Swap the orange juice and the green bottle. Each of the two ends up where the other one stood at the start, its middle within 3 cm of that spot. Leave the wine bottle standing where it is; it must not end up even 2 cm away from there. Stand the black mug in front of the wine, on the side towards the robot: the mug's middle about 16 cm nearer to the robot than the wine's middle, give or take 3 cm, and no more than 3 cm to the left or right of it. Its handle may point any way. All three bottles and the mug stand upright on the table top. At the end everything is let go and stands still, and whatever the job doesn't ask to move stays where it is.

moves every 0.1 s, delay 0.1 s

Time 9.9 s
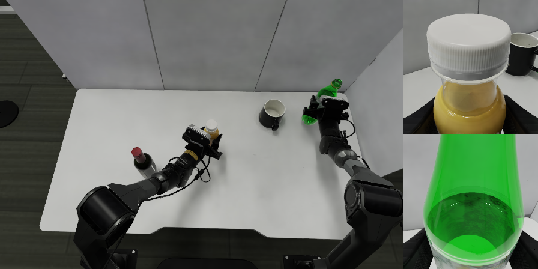C566 R606697375516531594599500483060 L508699344552536578583500445052

L539493550498506502490
L538499551498505502490
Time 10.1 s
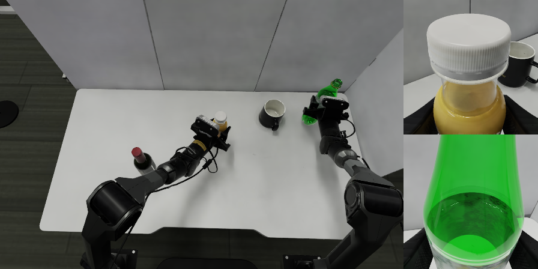C566 R606697375516531594599500483060 L515697352555535576581500441052

L537505550498505502490
L528515541498503501490
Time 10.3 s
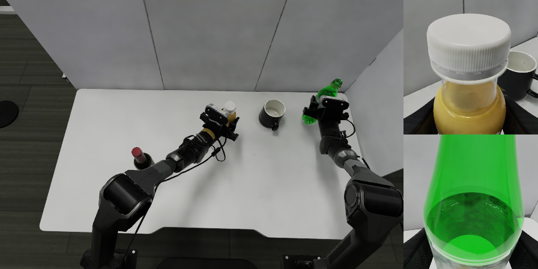C566 R606697375516531594599500483060 L521696358557536574579500439052

L519522532497501501490
L508528519
